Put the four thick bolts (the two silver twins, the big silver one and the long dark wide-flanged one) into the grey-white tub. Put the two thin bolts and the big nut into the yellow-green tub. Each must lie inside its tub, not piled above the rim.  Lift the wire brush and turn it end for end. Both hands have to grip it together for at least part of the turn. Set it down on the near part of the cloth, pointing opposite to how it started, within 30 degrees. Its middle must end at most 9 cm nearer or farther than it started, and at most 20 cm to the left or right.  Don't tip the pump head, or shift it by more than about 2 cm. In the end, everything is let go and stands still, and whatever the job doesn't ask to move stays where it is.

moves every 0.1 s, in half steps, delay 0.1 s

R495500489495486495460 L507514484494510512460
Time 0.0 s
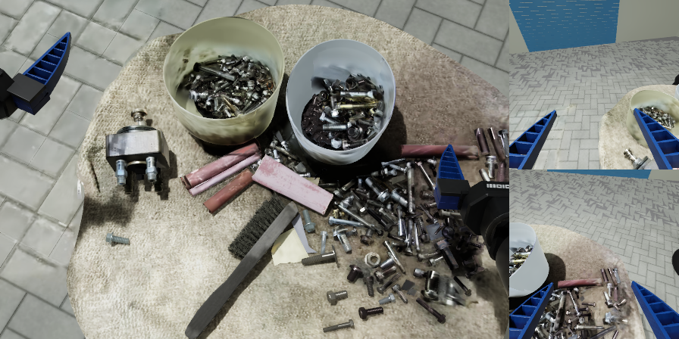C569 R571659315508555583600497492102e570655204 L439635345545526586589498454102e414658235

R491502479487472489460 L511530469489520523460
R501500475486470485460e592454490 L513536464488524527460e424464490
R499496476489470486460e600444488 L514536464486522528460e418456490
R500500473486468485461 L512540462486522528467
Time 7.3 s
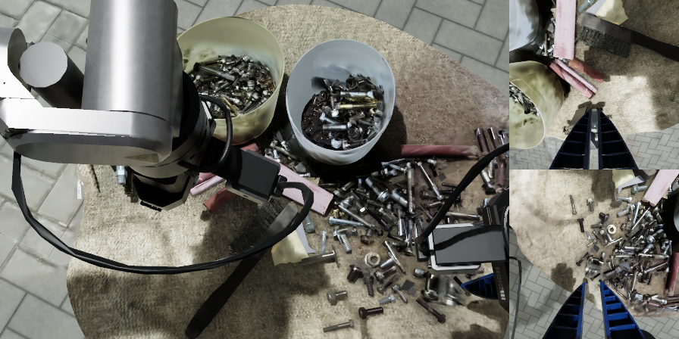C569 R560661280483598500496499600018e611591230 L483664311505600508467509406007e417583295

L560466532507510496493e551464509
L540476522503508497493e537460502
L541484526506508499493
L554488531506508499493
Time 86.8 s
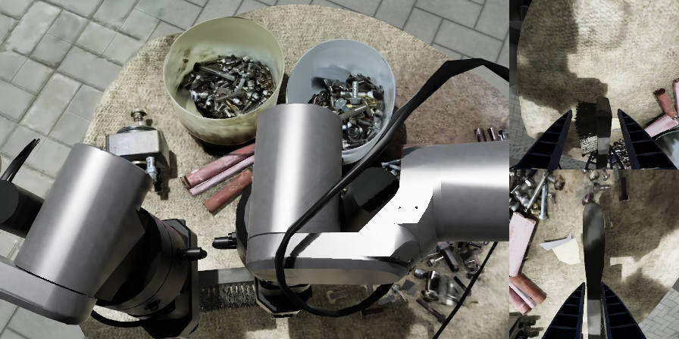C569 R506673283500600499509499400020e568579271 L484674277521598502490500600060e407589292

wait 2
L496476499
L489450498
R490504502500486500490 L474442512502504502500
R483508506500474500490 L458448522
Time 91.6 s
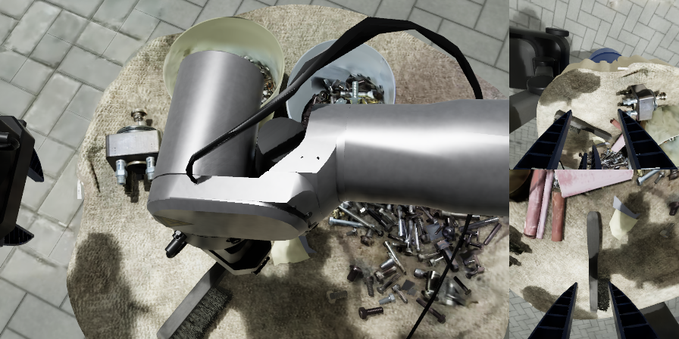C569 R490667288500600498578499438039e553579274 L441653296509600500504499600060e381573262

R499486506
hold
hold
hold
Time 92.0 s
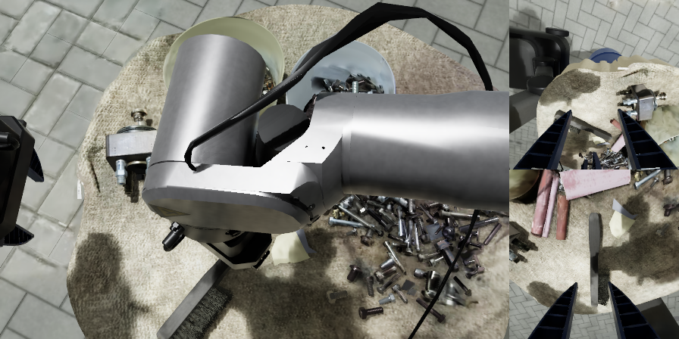C569 R490664289500600499579499438039e553577274 L441653296509600500504499600060e381573262

hold
hold
hold
hold
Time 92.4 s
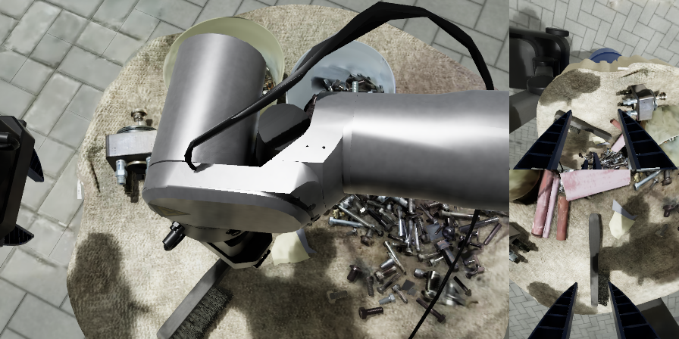C569 R490664289500600499579499438039e553577274 L441653296509600500504499600060e381573262

hold
hold
hold
hold
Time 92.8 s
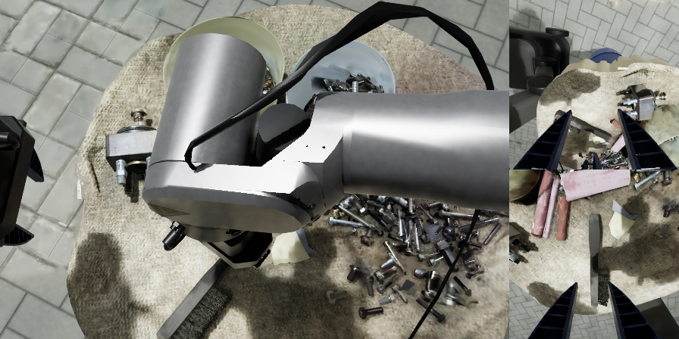C569 R490664289500600499579499438039e553577274 L441653296509600500504499600060e381573262

hold
hold
hold
hold
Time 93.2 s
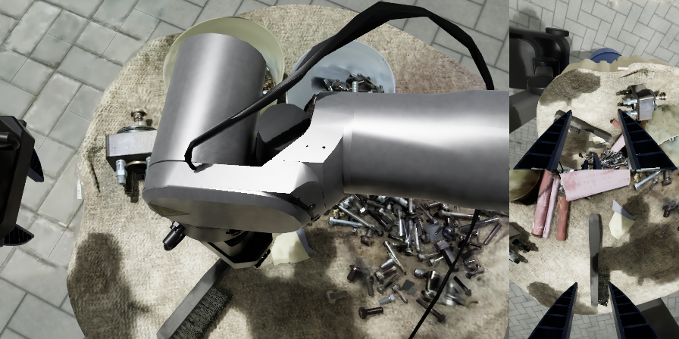C569 R490664289500600499579499438039e553577274 L441653296509600500504499600060e381573262

done
